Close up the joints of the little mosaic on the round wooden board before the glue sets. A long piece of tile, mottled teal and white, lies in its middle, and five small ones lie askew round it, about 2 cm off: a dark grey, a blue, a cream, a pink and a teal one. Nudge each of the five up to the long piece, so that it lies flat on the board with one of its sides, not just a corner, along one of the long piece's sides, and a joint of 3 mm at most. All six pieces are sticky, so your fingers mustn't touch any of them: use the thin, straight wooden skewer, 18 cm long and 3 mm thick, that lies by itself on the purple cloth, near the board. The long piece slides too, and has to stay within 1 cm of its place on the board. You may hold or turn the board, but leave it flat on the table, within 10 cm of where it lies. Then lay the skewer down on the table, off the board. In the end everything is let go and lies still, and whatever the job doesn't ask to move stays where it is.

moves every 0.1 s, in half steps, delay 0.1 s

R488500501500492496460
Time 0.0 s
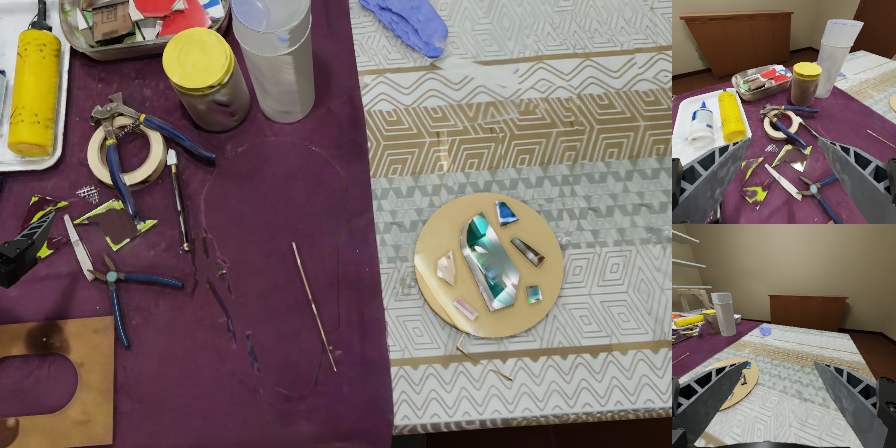C575 R597666278464525590593499537078e584622158 L401671303534559573591499458079e394625180

R474500501503484494460
R456502501505472489468
R443504501506462485487
R435504505506456483495
R429504506506452481500
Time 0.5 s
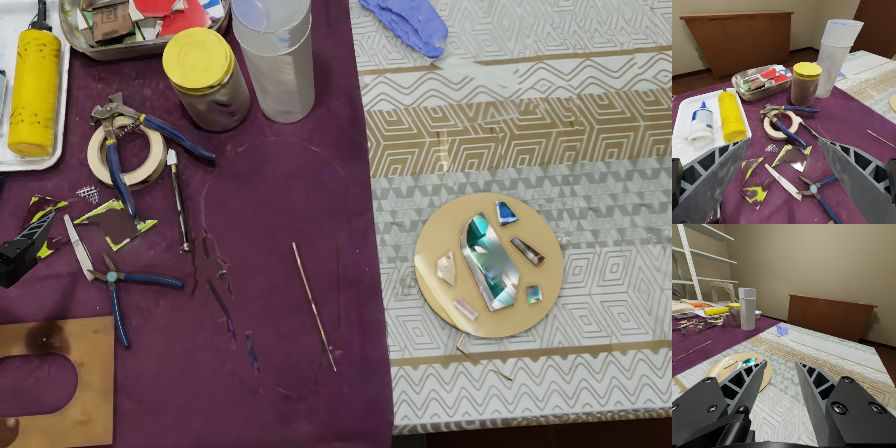C575 R586666277446526580581489557033e589622161 L401671303534559573591499458079e394625180

R425504505506450481500
R423504505508448481500
R423506503508448479500
R425508503508450479500
R423508503508448481500
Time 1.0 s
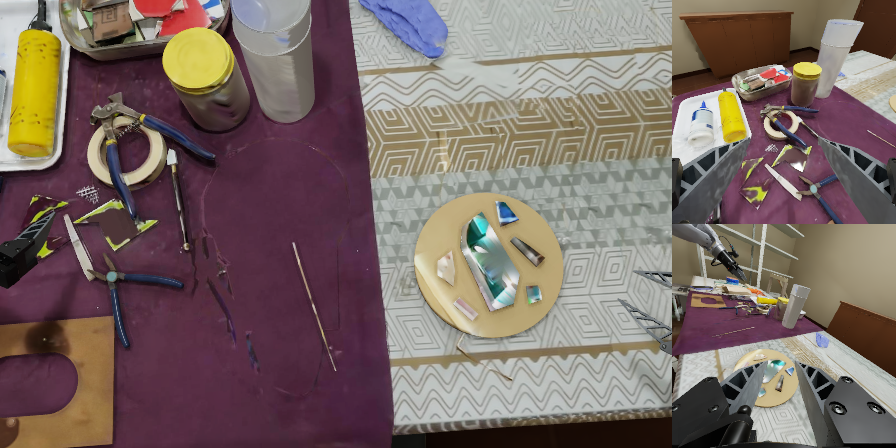C575 R567669277422534552545473585032e601621174 L401671303534559573591499458079e394625180

R423508503508448481500
R425508505508448479500
R425508503508448479500
R427510504508448479500
R427510504508446479500
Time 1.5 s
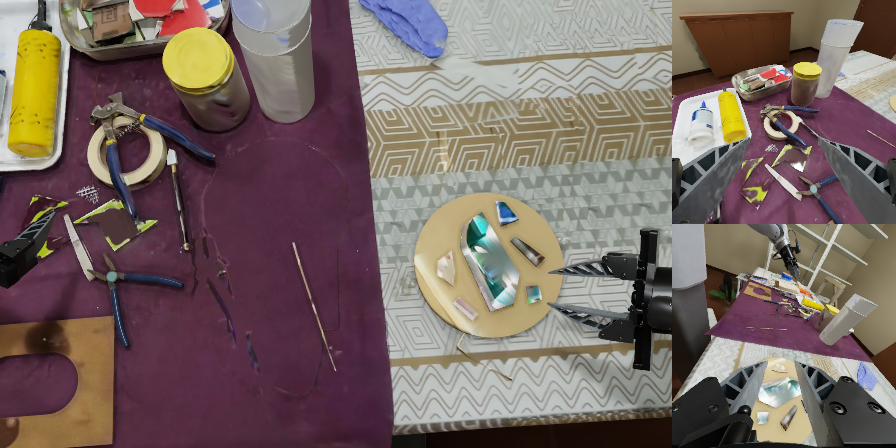C575 R548673277413546516498464593032e611619194 L401671303534559573591499458079e394625180

R431510506511446477500
R434508512513448477500
R421504521514448482500
R412498526514450487500
R415504520512450487500e443558610
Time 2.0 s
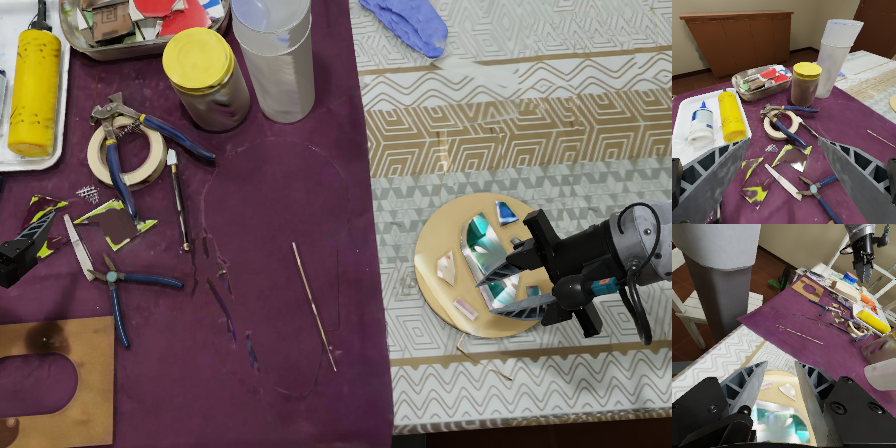C575 R531679275426564479448466578032e609627219 L401671303534559573591499458079e394625180

R416508516512450487500e440536614
R422510513512450483500
R420512511510448483500
R424516509510448483500e438456634
R430516512510448481500
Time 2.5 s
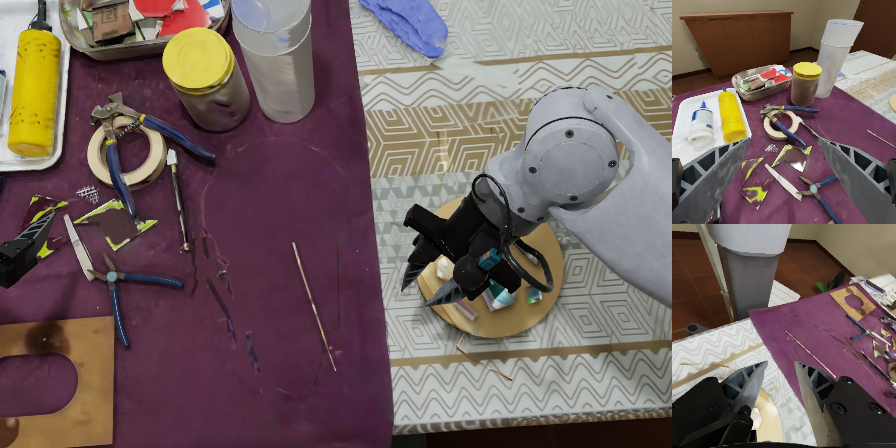C575 R512684276452575455415472545032e593633247 L401671303534559573591499458079e394625180

R430518512510448479500
R424518509510448481500
R426520510510448481500
R427522508510448481500e358436580
R435520507508452481500e360440558
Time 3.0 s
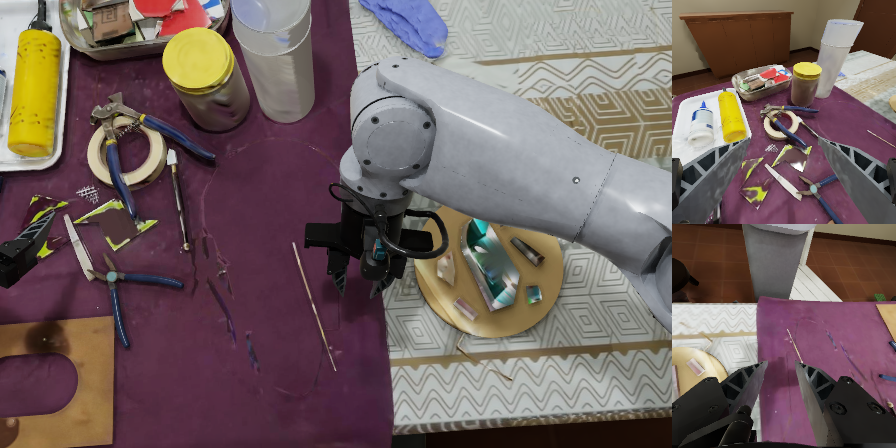C575 R496690278488584447401486500032e569621272 L401671303534559573591499458079e394625180

R445518508508458483500
R455514507508468487500
R462512502505476491500
R475508503505484495500
R484504502502490496500
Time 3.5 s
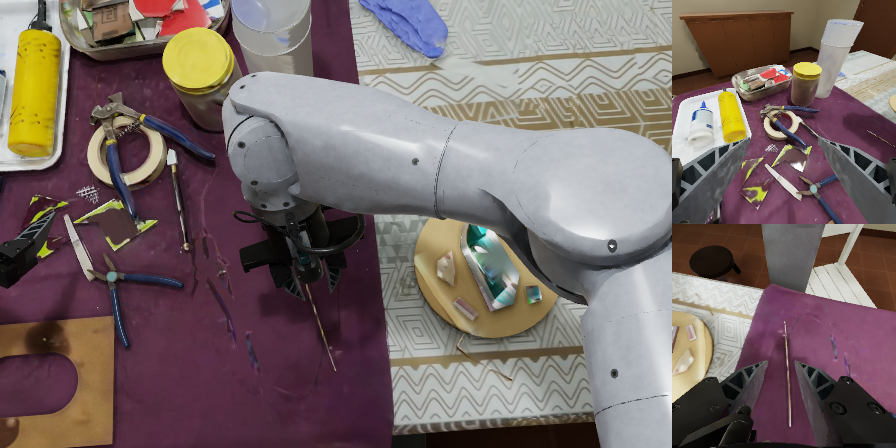C575 R484695279513586451404499471032e542612280 L401671303534559573591499458079e394625180

R492502501e475476503
Re488480503
R504498504
hold
hold
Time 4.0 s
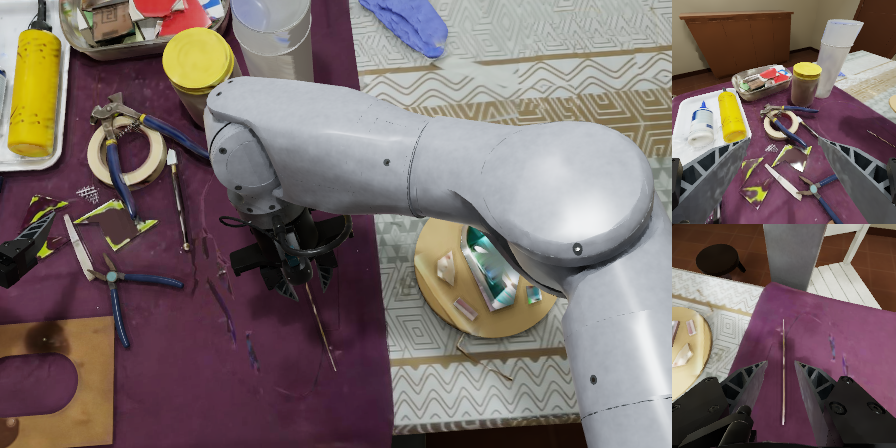C575 R483695279516586452405500468032e537610280 L401671303534559573591499458079e394625180

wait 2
R498528496500498500495
R499552492500496500495
R498556484
R498534486e478498497
R497528492500500500494e476488499
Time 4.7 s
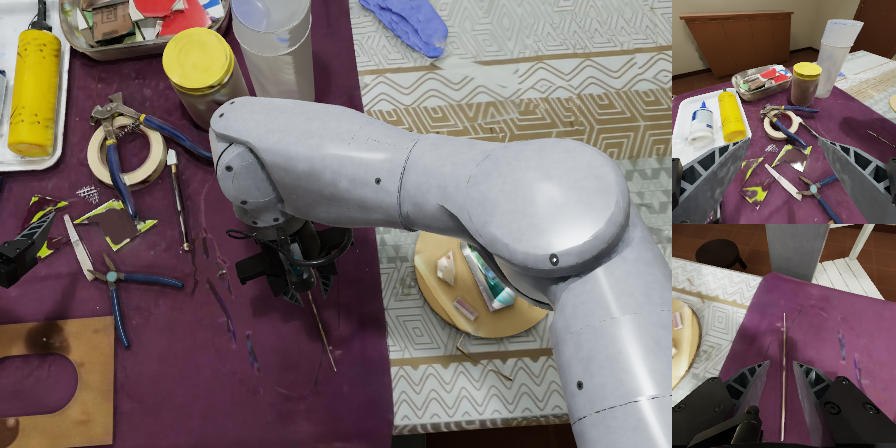C575 R483703277516586452406500467027e535614278 L401671303534559573591499458079e394625180

R502526504502498498494
R500524502
R498522498
R498518496
R498514496500500500495e486496498
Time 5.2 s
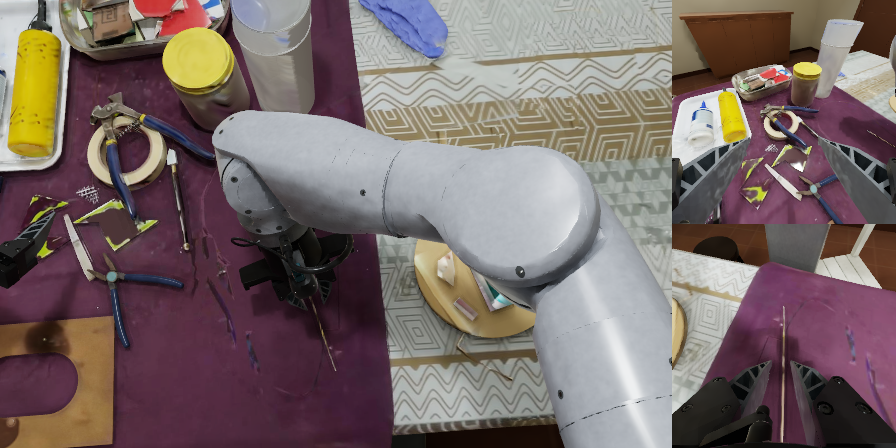C575 R483709277517587453406500467022e531614278 L401671303534559573591499458079e394625180

R498512498500500500495e486494498
R500510502
R498508500
R498508498
R498510498
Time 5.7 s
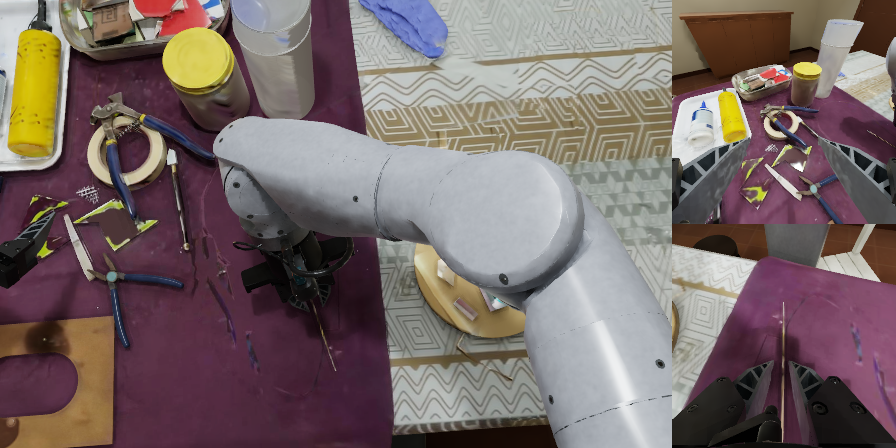C575 R483712277517587453406500467017e530614277 L401671303534559573591499458079e394625180

R498506498
R498504498
R498504498
R498504498
R498504498
R498504498
R498504498
R498504498
R498504498
R498504498
R500504498
R500504498
R498504498
R498504498500500500494
R500502498500500500494
R502502498500500500486
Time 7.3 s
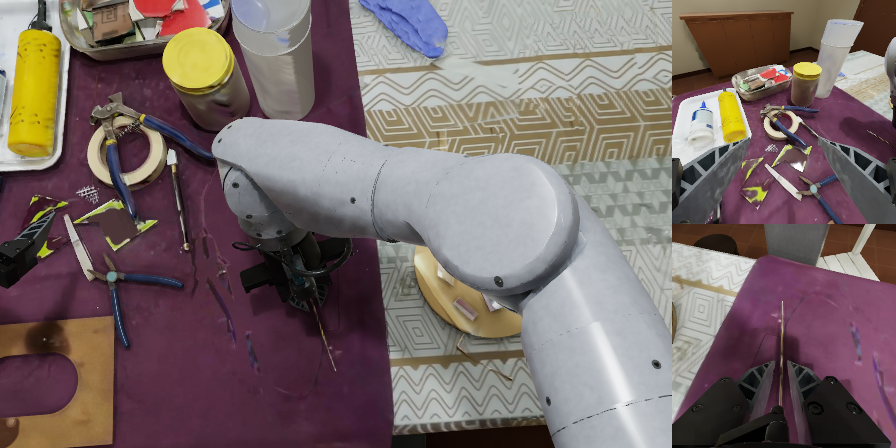C575 R483712277517587453406500466013e529615277 L401671303534559573591499458079e394625180

R502502498500500500488
hold
hold
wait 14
R502486500
R502472500
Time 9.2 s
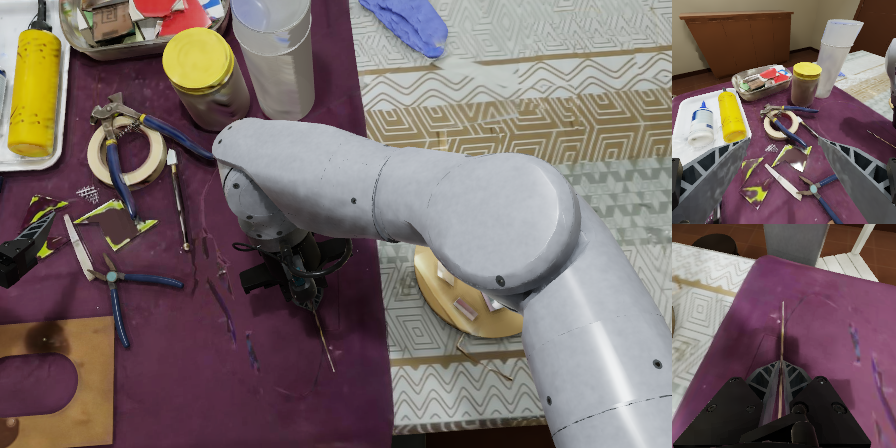C575 R483712277517586453406500466002e530613277 L401671303534559573591499458079e394625180

R513446506508502501498
R525430509514504504498
R558418519525506507498
R584416524533508508498
R604424526535510508498
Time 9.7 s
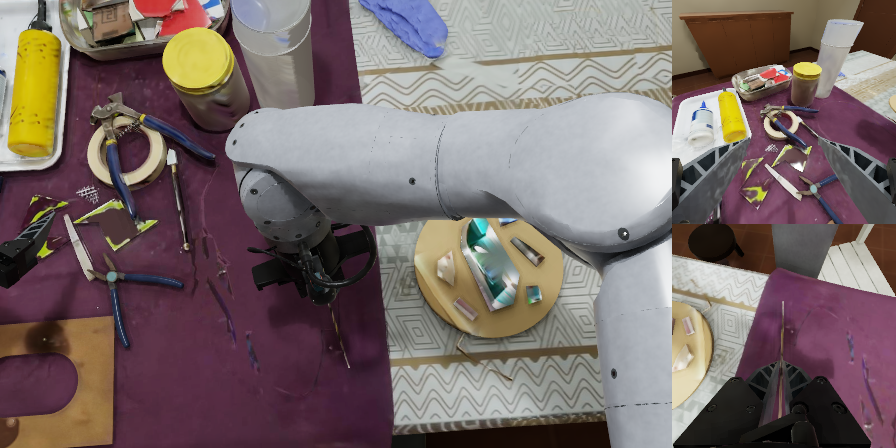C575 R491698278513593465405502470002e546600281 L401671303534559573591499458079e394625180

R610436527535510508498
R618452524533512508498
R622464522535512508498e654474435
R624476521535512510498e655496417
R621484516531514512498
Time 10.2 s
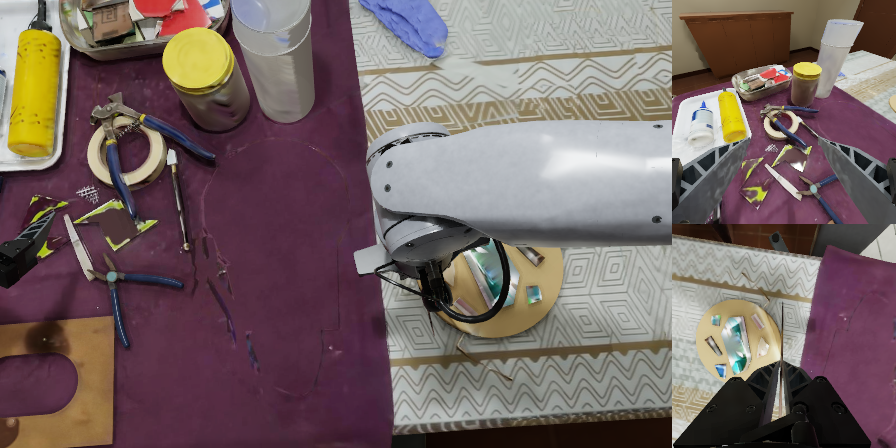C575 R519686285505600497403504478002e581585272 L401671303534559573591499458079e394625180

R625494519531514510498
R624500521533514508498
R609510513529514509498e598542364
R594516509525514509498e576546370
R574522501515512506498
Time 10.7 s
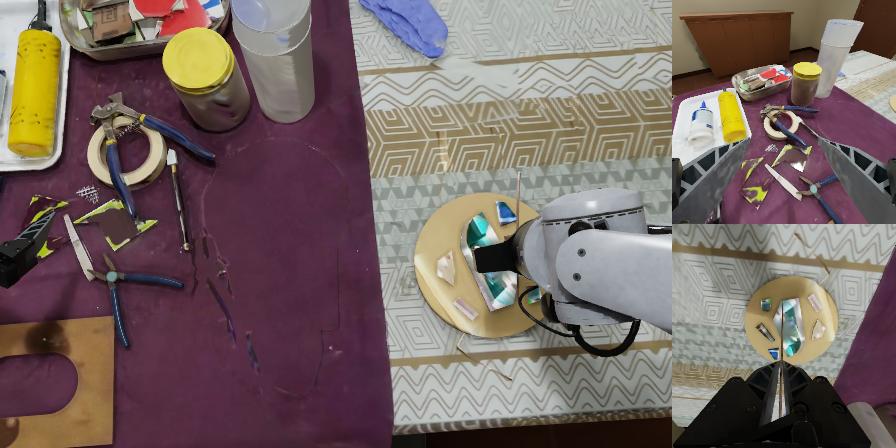C575 R548685292498596528401502486002e610589245 L401671303534559573591499458079e394625180

R559522499511510505498
R538516500508506503498
R527512497504504502498
R512504499
R506504497
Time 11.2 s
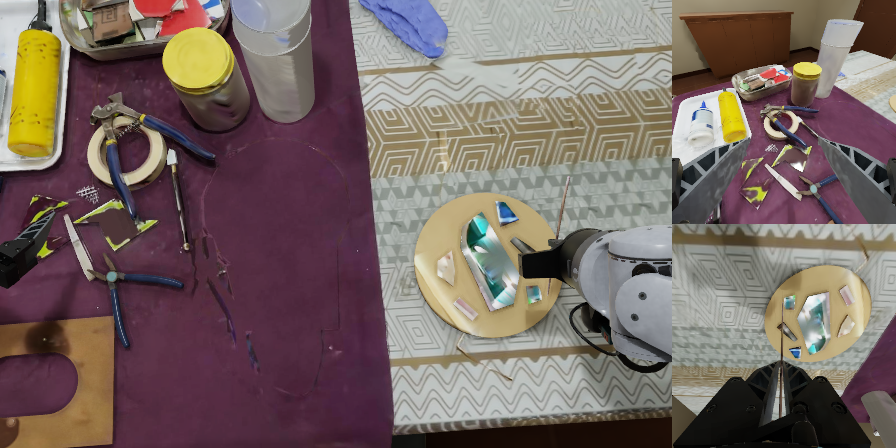C575 R559689293497593537400500491002e616593229 L401671303534559573591499458079e394625180

hold
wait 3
R502516500
R502530500
R502526496
R500514496
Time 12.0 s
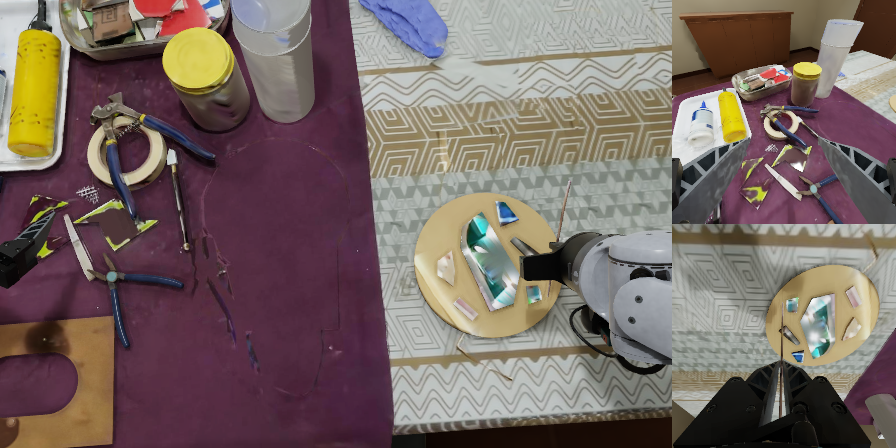C575 R560693293497593537400500492002e616594230 L401671303534559573591499458079e394625180

R498508500
R494504501
R492502501
R488500501
R486500500
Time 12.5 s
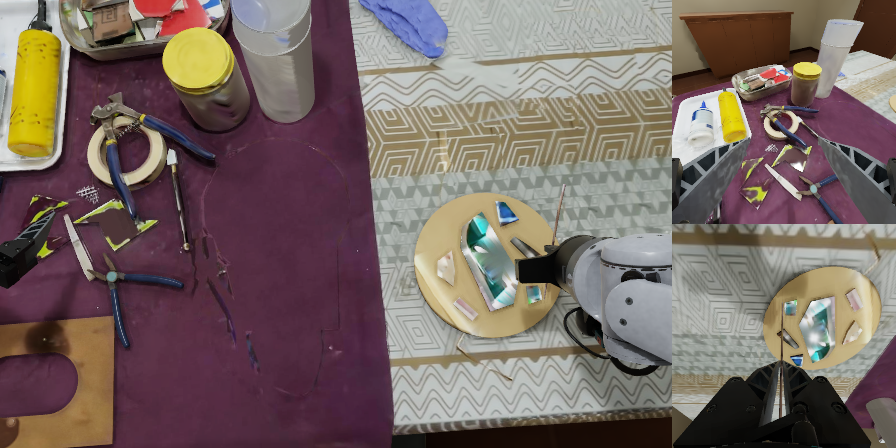C575 R559694292497593537400500492002e615594232 L401671303534559573591499458079e394625180

R484498500
R484498500
R486498500
R488500501
R488500501
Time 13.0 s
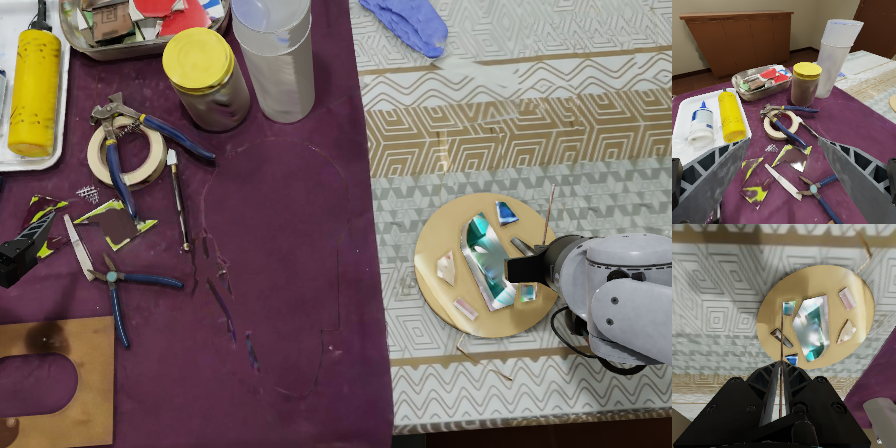C575 R556694293497593537400500492002e614594236 L401671303534559573591499458079e394625180

R488498501
R492498501
R496498500
hold
hold
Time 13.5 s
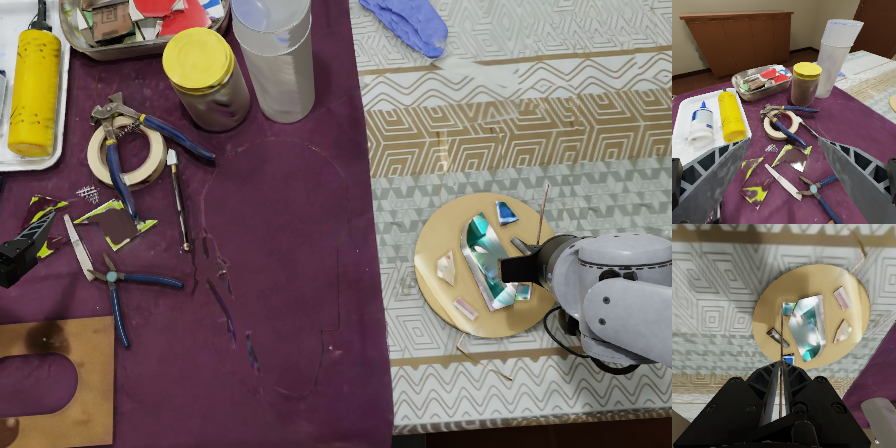C575 R554694293497593537400500491002e614594237 L401671303534559573591499458079e394625180

hold
hold
R498500500
R496500502
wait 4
R504490500
R506480499
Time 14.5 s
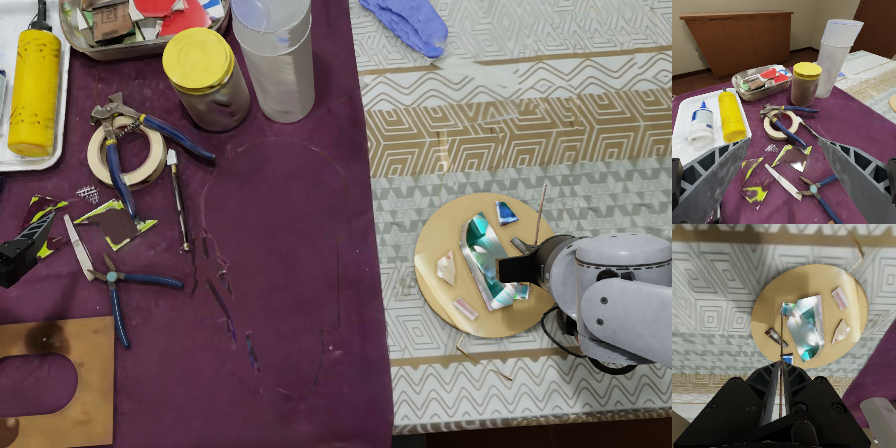C575 R553694293497593537400500491002e613594238 L401671303534559573591499458079e394625180

R508478519
R510482539
R513488562
R514494572
R512496556
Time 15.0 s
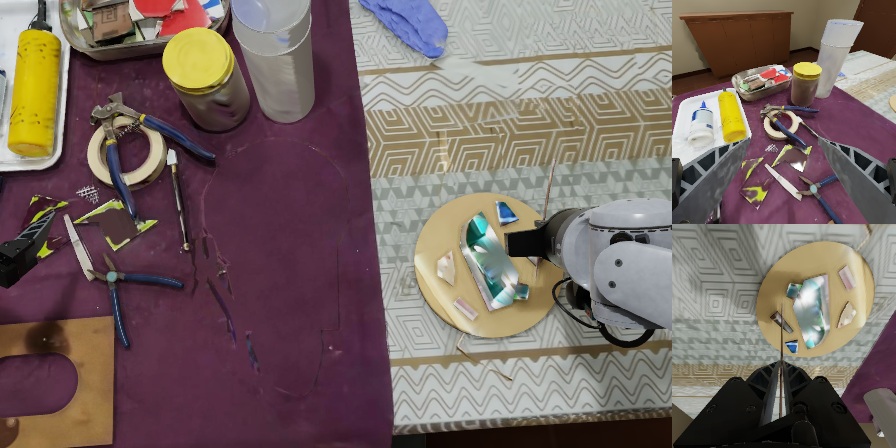C575 R556691301496593537400499492002e613592238 L401671303534559573591499458079e394625180

R509502543e492508519
R507510541e490512521
R505518525
R501522506
R500516498
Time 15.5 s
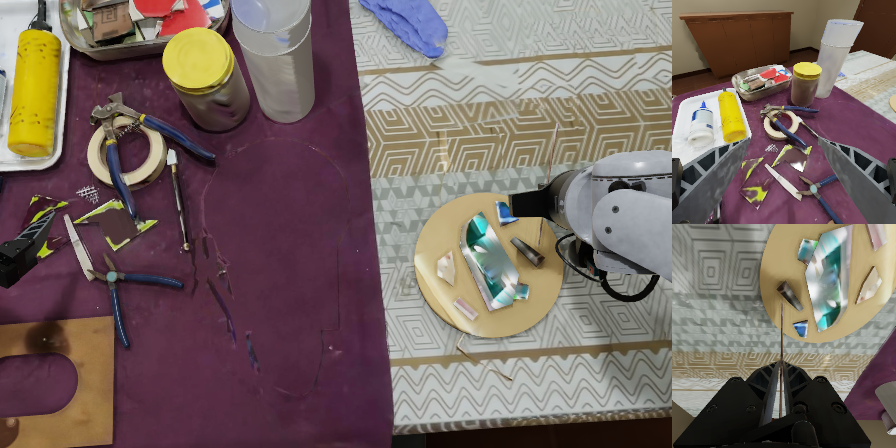C575 R558692311497593537400500492002e611593244 L401671303534559573591499458079e394625180

R500512496
R496506496
R495504493
R491502489
R489502487
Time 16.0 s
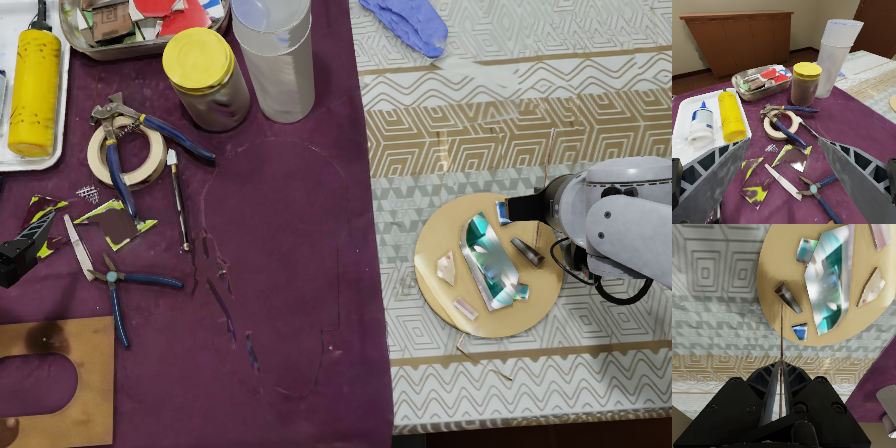C575 R557694310497593537400500492002e610594244 L401671303534559573591499458079e394625180

R489502487
R489502489
R493502491
R493502491
R493500491
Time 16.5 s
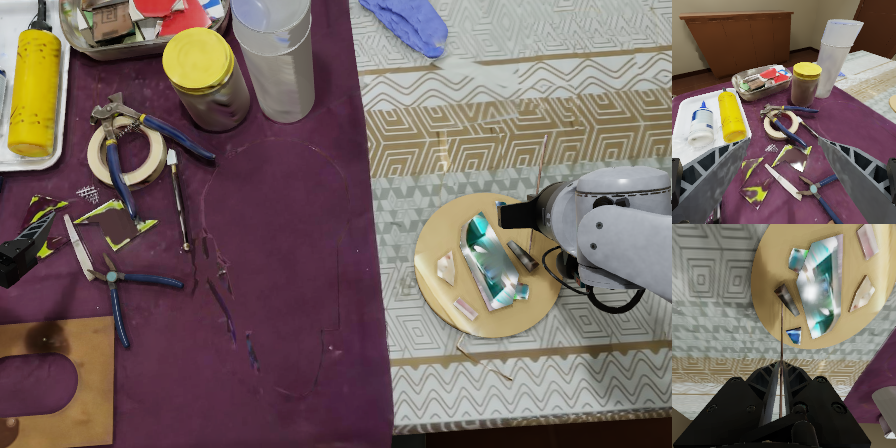C575 R555694308497593537400500492002e610594245 L401671303534559573591499458079e394625180

R491502491
R491502493
R491502491
R493500491
R495500495
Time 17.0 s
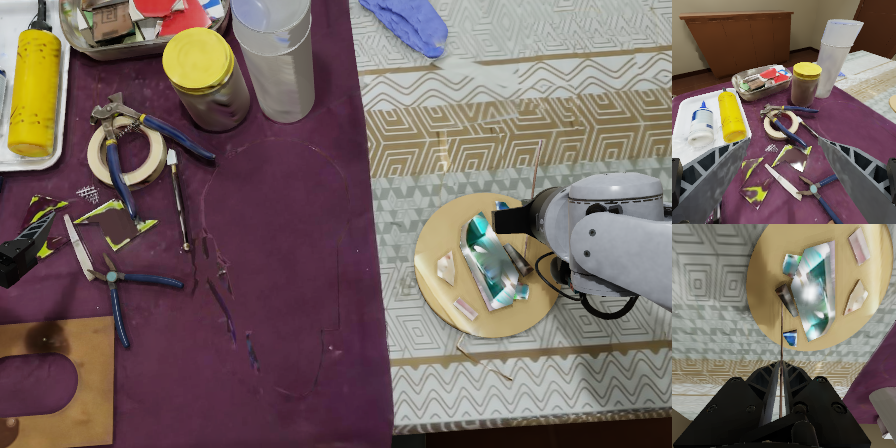C575 R553694306497593537400500492002e610594245 L401671303534559573591499458079e394625180

hold
hold
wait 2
R502490500
R504480504
R501478528
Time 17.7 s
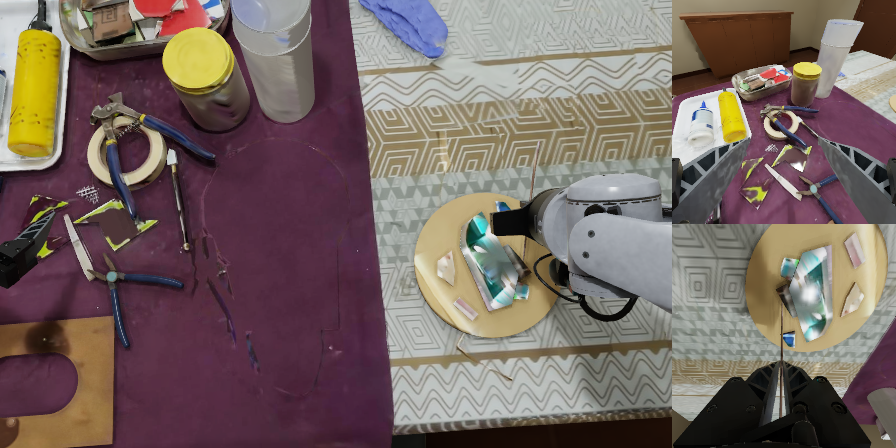C575 R553693306497593537400500491002e609594246 L401671303534559573591499458079e394625180

R494482550
R490490567
R487498573
R488502567
R487508557e474518533
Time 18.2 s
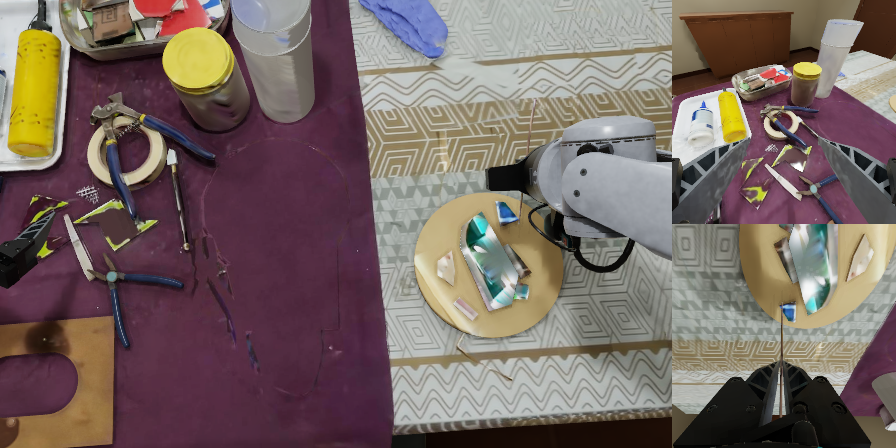C575 R551691319497593537400500492002e605593252 L401671303534559573591499458079e394625180

R490512549e477522527
R495512528
R497516510
R500520502
R500516500
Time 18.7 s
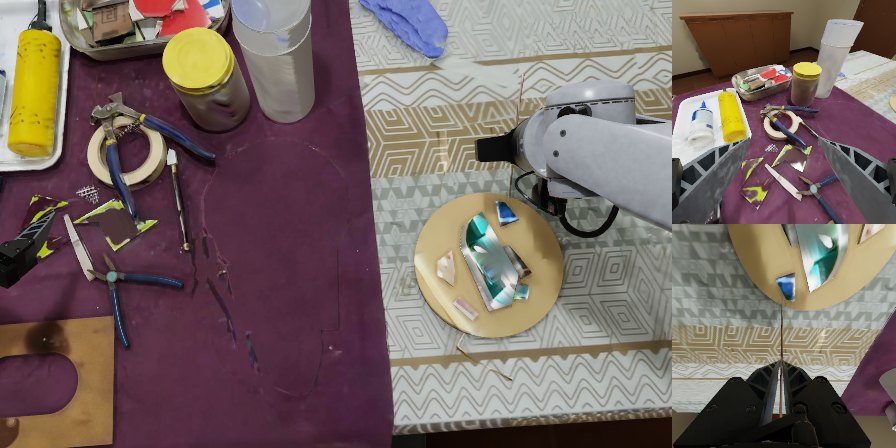C575 R549693328497593537400500492002e601596258 L401671303534559573591499458079e394625180

R500510498
R496504496
R495504491
R491504489
R490504485
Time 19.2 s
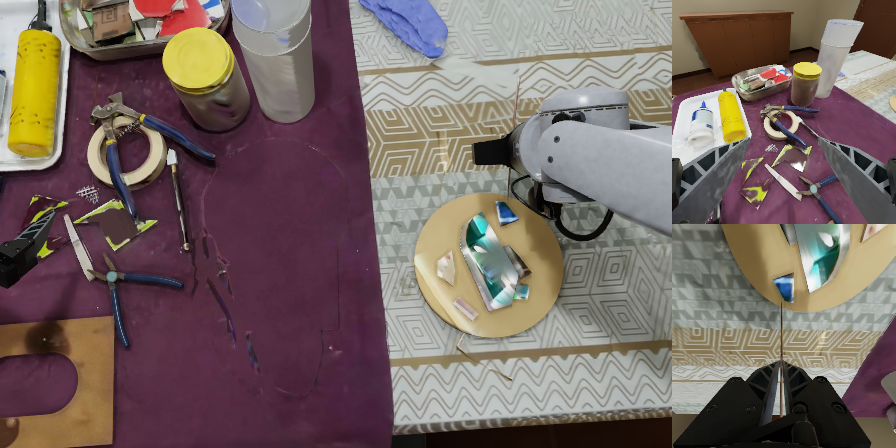C575 R549695327497593538400500492002e601597258 L401671303534559573591499458079e394625180

R488502484
R489502487
R491502491
R491502491
R491502489
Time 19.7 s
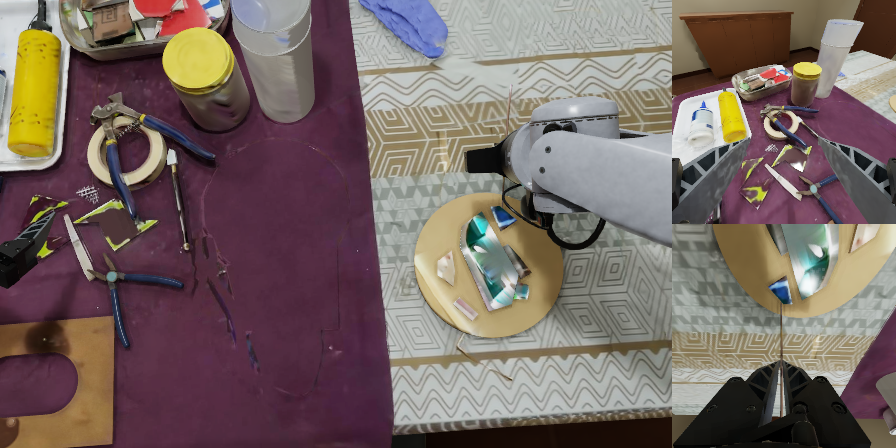C575 R546695325497593537400500492002e601597258 L401671303534559573591499458079e394625180

R491502489
R495502493
R496502496
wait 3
R502490500
R504480504
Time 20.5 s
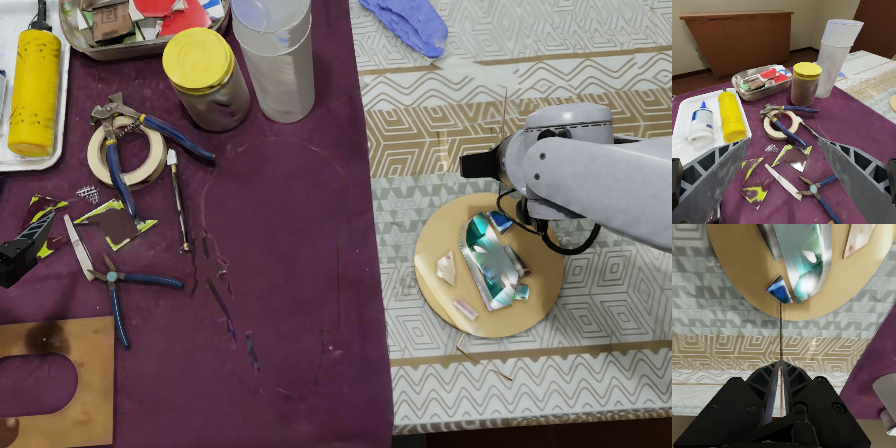C575 R545695323497593537400500491002e601597258 L401671303534559573591499458079e394625180

R516480504
R522488499
R518504498
R508514499
R504512500
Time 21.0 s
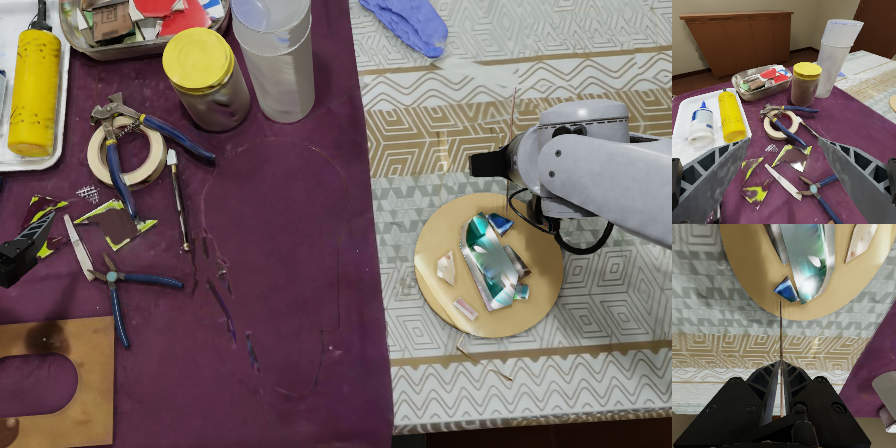C575 R547693323496593537400500491002e602596256 L401671303534559573591499458079e394625180

R502508500
R502506502
R500504498
R498500496
R499500492
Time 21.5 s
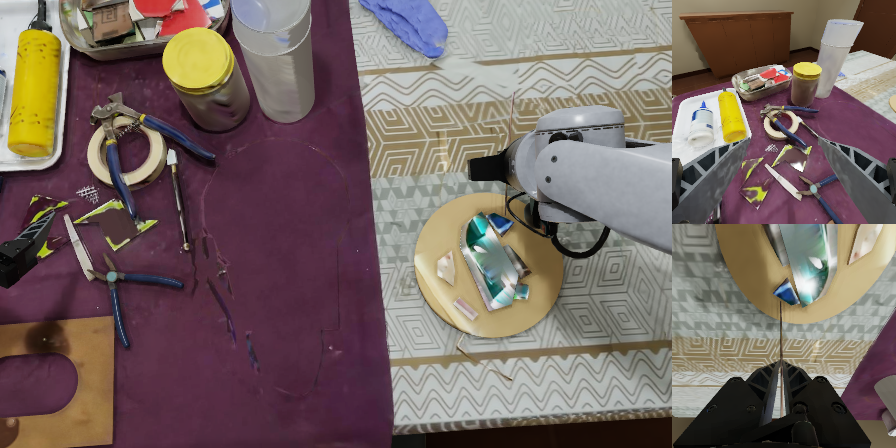C575 R547695322497593537400500491002e602597257 L401671303534559573591499458079e394625180

R499500492
R499500492
R499500494
hold
hold
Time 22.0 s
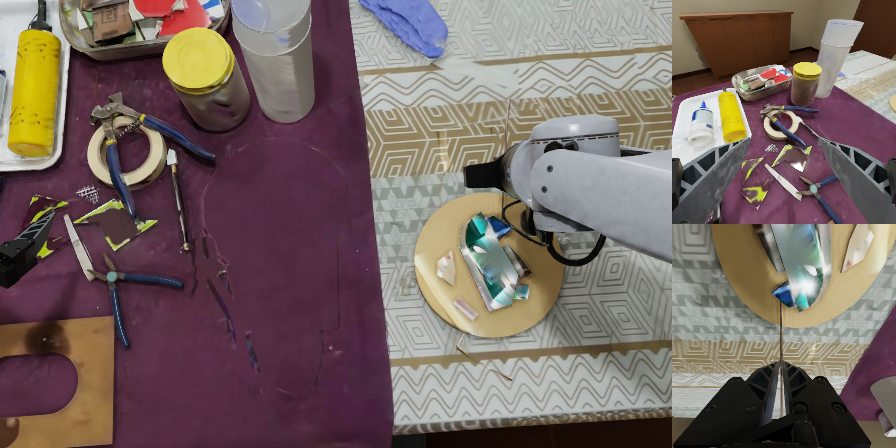C575 R546695320496593537400500491002e602597257 L401671303534559573591499458079e394625180

R504500500
R504500500
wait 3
R502490502
R502480504
R481478492
R462482478
R444488465
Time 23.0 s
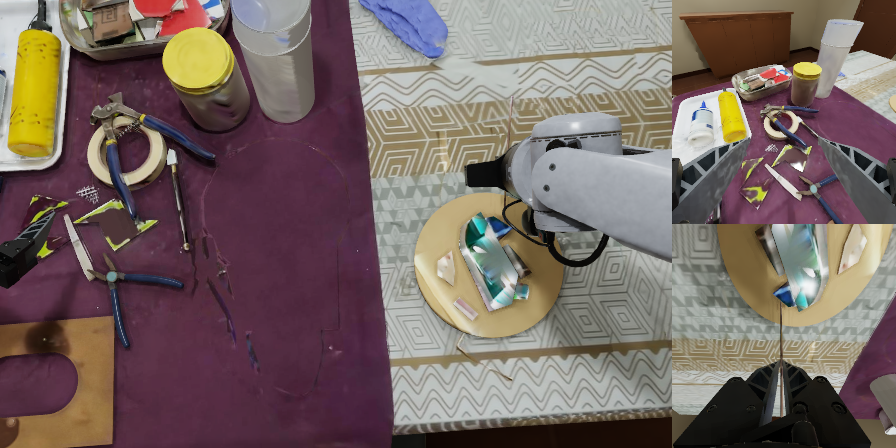C575 R545692319498593537400501492002e602596256 L401671303534559573591499458079e394625180

R436490460
R440492461
R440498461e482522518
R438502459e477528522
R437506456
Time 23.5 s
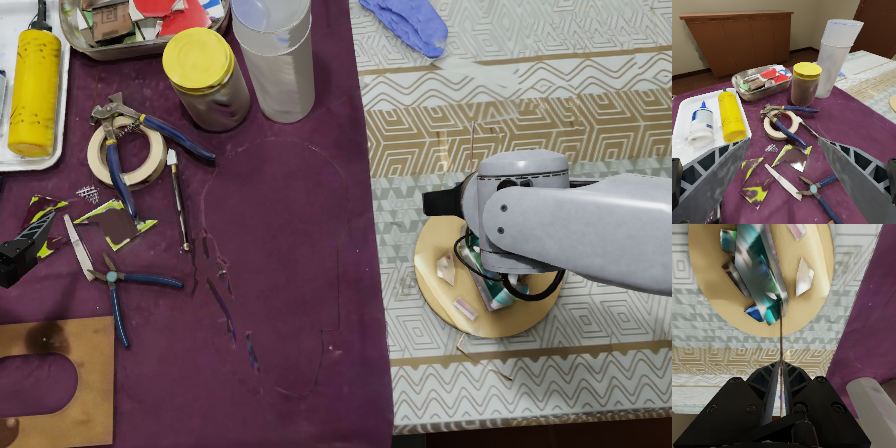C575 R532691310498593538400501493002e599598260 L401671303534559573591499458079e394625180

R444508461
R453508468
R470504480
R485510492
R492516499
